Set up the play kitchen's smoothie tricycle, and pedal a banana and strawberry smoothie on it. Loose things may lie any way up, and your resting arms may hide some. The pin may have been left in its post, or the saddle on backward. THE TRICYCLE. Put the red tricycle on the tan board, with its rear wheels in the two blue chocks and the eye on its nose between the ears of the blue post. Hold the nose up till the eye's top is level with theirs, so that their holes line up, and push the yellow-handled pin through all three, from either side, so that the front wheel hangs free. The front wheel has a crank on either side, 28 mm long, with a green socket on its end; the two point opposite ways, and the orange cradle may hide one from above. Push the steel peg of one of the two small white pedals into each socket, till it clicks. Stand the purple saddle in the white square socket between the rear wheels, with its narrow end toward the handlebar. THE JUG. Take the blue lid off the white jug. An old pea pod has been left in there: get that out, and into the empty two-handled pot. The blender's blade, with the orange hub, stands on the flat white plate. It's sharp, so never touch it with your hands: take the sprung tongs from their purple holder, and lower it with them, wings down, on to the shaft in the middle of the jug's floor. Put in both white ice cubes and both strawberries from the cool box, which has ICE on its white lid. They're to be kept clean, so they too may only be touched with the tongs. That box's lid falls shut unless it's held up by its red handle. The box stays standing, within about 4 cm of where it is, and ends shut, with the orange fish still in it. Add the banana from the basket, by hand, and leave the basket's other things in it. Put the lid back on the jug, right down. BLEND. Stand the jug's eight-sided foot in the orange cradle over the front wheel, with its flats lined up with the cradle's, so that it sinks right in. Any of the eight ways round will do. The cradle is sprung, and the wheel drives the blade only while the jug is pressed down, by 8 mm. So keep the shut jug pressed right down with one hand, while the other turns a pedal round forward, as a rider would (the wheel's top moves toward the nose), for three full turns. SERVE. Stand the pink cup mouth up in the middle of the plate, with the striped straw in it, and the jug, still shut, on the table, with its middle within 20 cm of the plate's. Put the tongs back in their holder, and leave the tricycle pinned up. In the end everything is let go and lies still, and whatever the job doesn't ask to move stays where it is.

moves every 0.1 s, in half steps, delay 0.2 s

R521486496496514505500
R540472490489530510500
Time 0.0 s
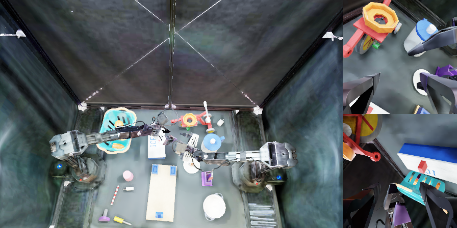C564 R514772346446557561462548421062 L509769350576563516452537580061

R548464489487538514500 L490502485511512499500
R545464488486540516500 L481504472521524496500
R540468495486542516495 L473500462526530493500
R532464497487542518495 L473498457525530492500
R526466498485540519495 L474500455525530492495
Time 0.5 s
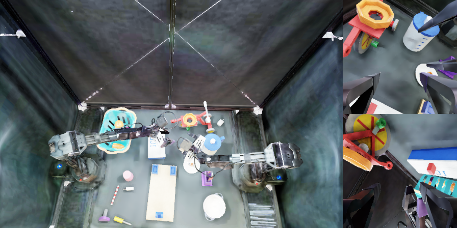C564 R524768345458559569442540429061 L507771348577563514460529587061

R524466499485540519500 L474500455522530491500
R522468500487540518500 L472502456520530492500
R522470502487540518500 L472502454521530493500
R519472502487540518500 L472504454521530493500
R517476502487542518500 L472504451521532493500
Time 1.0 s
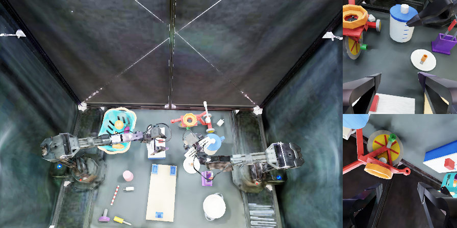C564 R531764345475563573418527449056 L500773339582557507486508599057

R516478505486542516500 L471506449521532493500
R515480508486542516500 L472504451523534492500
R517482511486542516500 L472506451523534492500
R515482512486542516500 L472508451521532493500
R515482515488542515495 L471508452522532495495
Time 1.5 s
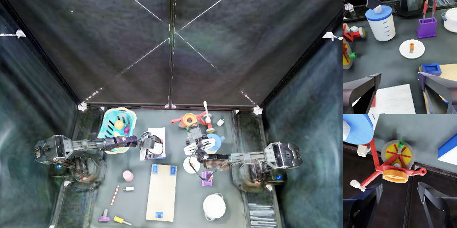C564 R536761346490569572404513475056 L494775330584554498511486598057

R513482516489542517495 L472506451524534494495
R512484514488542515500 L472508451524534494500
R512484514488542515500 L471510449524534494500
R510484515487542518500 L470510450522534495500
R513486516486542516500 L471508452522536495500
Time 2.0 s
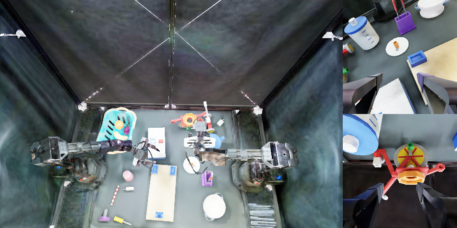C564 R540760348505576565400502505052 L487777320584552488534464587052

R510484515488542515500 L471510452525536496500
R508486516488542515500 L470512450525536496500
R508488516489542517495 L469514449525536496500
R508486516487542518495 L470512450525534496500
R508486516489542517500 L468514451523534497500
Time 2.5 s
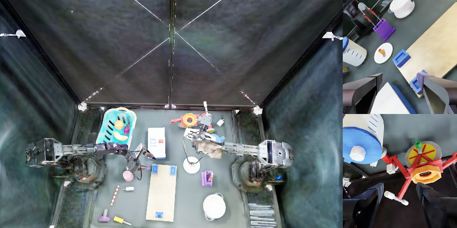C564 R544759351516583554407494537051 L480780311582553478553446565052

R508488516488542515500 L468514451523536497500
R508488516488540515500 L469514453525536496495
R508486516488540515500 L468516451526536498495
R510488515486542516500 L468516451526534498500
R508488516486542516500 L466516452526534498500
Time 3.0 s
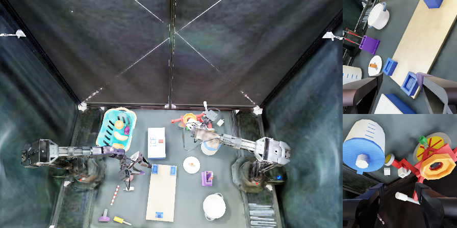C564 R546758353522589539424491564048 L474782302577556469564432536049

R508486516488542515500 L466518452526534498500
R508486516488542515500 L467516454526534498500
R507488517488542515495 L467516454526534498500
R507488517489542517495 L468518456526534498500
R507488519489542517500 L466520457527534500500
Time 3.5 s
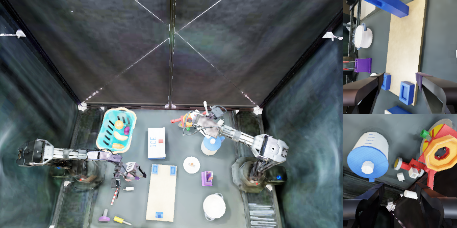C564 R548757356523595522449492586047 L467785293570561463566425502048

R507488517488540515500 L466520457527534500500
R507490521488540515500 L465520455527534500500
R508490523486542516500 L466520457527534500500
R504496547493528513500 L469518462522530500495
R500502570497514506500 L472516467519526502495
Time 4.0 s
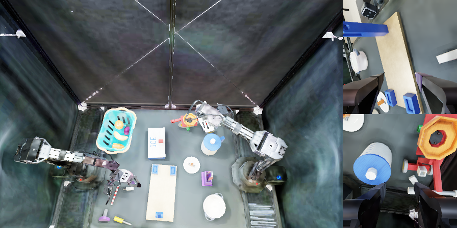C564 R550757360517598506479498598044 L460787284562567460560426468048

R497506581 L475518473519522502500
R497502556 L484514481513514502500
R485508553 L483512480512514501500
R470516554 L481514481514516502500
R462524565 L479514473516520501500
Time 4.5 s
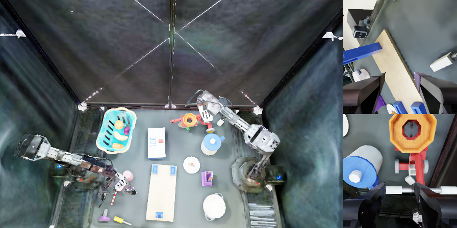C564 R551759373515599501490501599044 L455789278557572460550431448044

R474512550 L484514481512516501500
R488498529 L480512474516520501500
R497488511 L475514470522524500500
R498486505 L471514457528534497500
R498486505 L473514457529536496500
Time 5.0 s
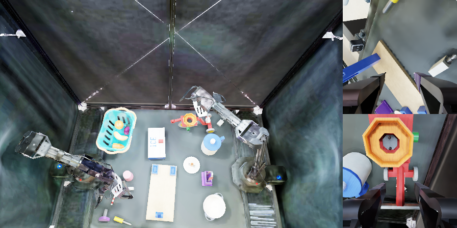C564 R546765381515599500489501599044 L451791274552576461542437434044

R498486505 L476512458529536494500
R498486505505500504500 L475512457529536496500
R498488505 L473512457529536496500
R498486505 L473512457531536495500
R500484504 L473512457531536495500
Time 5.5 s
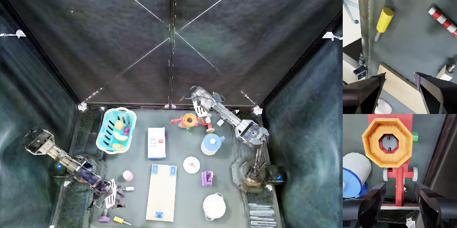C564 R545765381515599501489501599044 L444794265545582465520452414044

R499486503 L473512457531534495500
R499486503 L474512459531534495500
R499486503 L475510457529534496500
R501486502 L485508472519522497500
R501486502 L486506473517518498500
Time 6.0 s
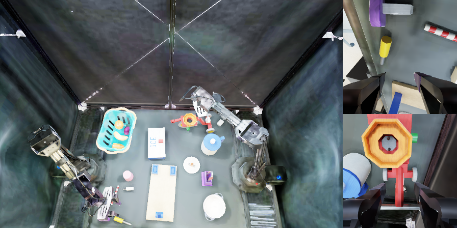C564 R545765381515599501489501599044 L437796257540588473494473404044

R499488503 L487506475517518498500
R500488504 L483506471519520497500
R502486504 L492504480512512496500
R502486504 L493504481510510497500
R499486503 L495502482508510498500
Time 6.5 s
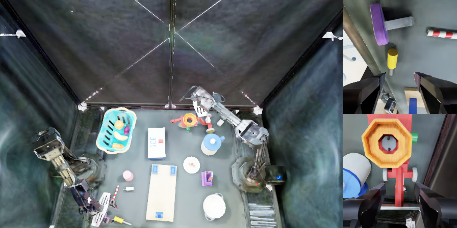C564 R545765381515599501489501599044 L433798252538590479478487403044

R499488503 L491504482511510499500
R499488503 L491504482511512499500
R499486503 L493502481511512499500
R499486503 L493502483508510498500
R499486503 L496502488506506499500
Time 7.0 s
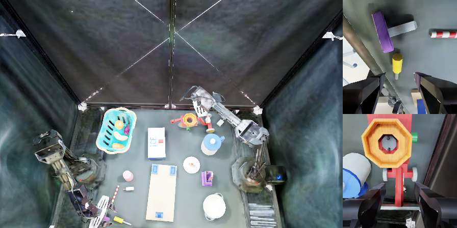C564 R545765381515599501489501599044 L432799249538591482470494405044

R502486504 L498500492
R502486504 L501498493
R502488504 L502500495
R502486504 L502498495
R501486502 L500500496
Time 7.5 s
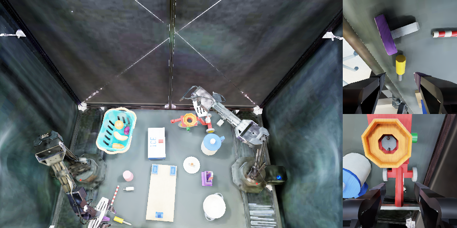C564 R545765381515599501489501599044 L431799248537591484467496406044

R499486503 L500500496
R498490501 L502500495
R501492502 L500500496
R500492500 L502498495
R500496500 L500500496
R500496500 L500500496
R498494501 L501500497
R500494500
R500494500 L503500496
R500496500 L503500496
R500496500
L502500495
R500494500 L501500497
R500494500
L502498495
R500496500 L502500495
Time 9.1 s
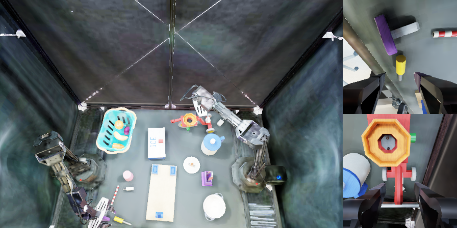C564 R545764382514599502489500599044 L431799248537591484467496406044

L510520497
L516538496
L520546499
L514532506
L511528508
L510528506
L511530508
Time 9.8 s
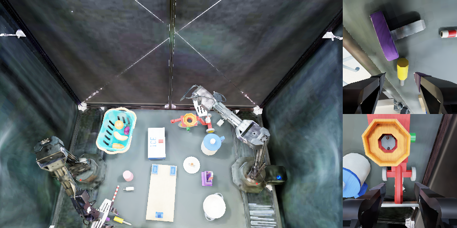C564 R545763382513599502489499599044 L433805246538591482465496406044

L511528508
L511524508
L508522507
L506520508
L504514507
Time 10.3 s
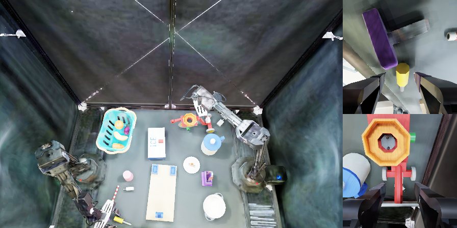C564 R546763382513599502489499599044 L435809246538591482465496406044

L503510510
L501504506
L500500504503500501500
L502500504503500501460
L501502502501500502460
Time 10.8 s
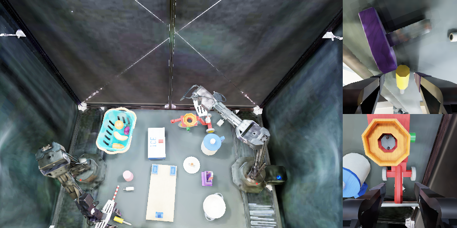C564 R546763382513599502489499599044 L435810246538591483465497406044

L501500502500498500470
L504500503500498500483
L504500503500498500483
L504500503500498500483
hold
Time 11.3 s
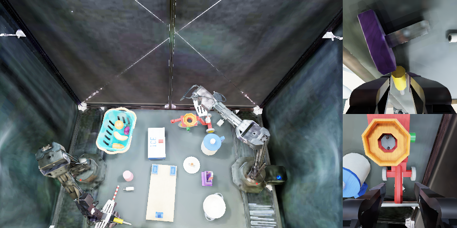C564 R546763382513599502489499599044 L435810246537591483465497407017

hold
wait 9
R501500502 L503470501
R503498501 L507440501502498499490
R503498501 L508444498
L528450501498492496490
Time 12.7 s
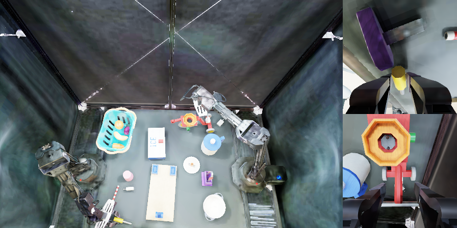C564 R546763382513599502489499599044 L436808247537591484465498406017

R504496503 L547452507497488495490
R503498501 L563444512496484493490
L547460507497488495490
L548460506497488495490
L553452506496488493490
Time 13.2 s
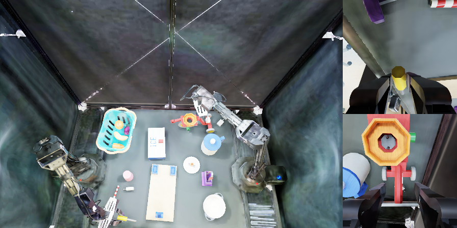C564 R546763382513599502489499599044 L444797249541590487473498404017

L562446511498486492490
L548458506499490494490
L540466504499492494490
L536468499497494495490
L534468500497494495490
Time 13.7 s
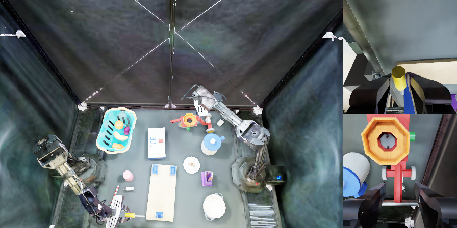C564 R546763382513599502489499599044 L454789252546588490483498402017

L530474502498494496490
L524478499
L521482498499498498490
L519484497498498496490
L516484496
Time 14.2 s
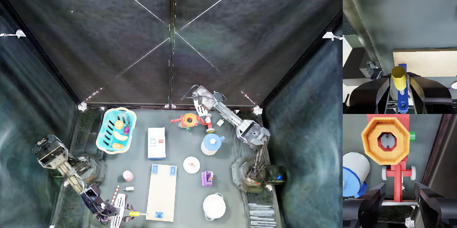C564 R546763382513599502489499599044 L460784253549587492488498401017

L517486498501498497490
L517484498
L514490497
L509492495
L506494495
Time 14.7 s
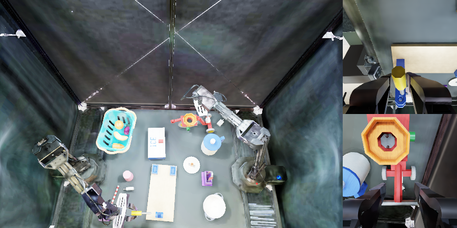C564 R546763382513599502489499599044 L463781254550586493490498401017

L503496494
L503496492
L503496494
L503496494
L504496491
L505496493
L503496494
L503496494
L503492494
L503496494
L503496494
L503494494
L503496492
R504522498500498500500 L503494492
R507540496 L505494493
R511548494497498499500 L505492493
R512544496 L503494494
R512536496 L503494494
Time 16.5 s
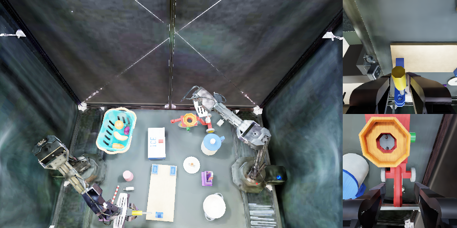C564 R546766382513599503488499599044 L463781254550586493490498400017

R512532496 L503496494
R507526496 L503494494
R508524498 L503496494
R510522497 L503494494
R508522498 L503494494
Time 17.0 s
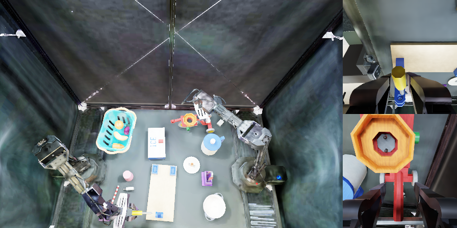C564 R547772382513599502488499599044 L463781254550586493490498400017

R508516498 L504494491
R505510497 L503494494
R505506497 L503496494
R503506501 L503494494
R503506501499502498460 L503496494
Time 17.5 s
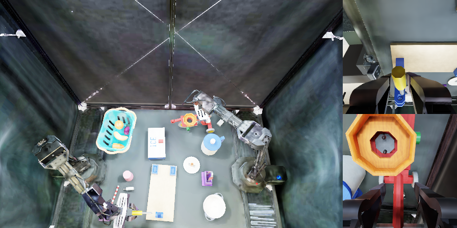C564 R548774382513599502488499599044 L463781254550586493490498400017

R503504501499502498460 L503494494
R503506501499500498471 L503494494
R503506501499502498487 L503496494
R503506501499502498486 L503496494
R500508500499500498486 L503494494
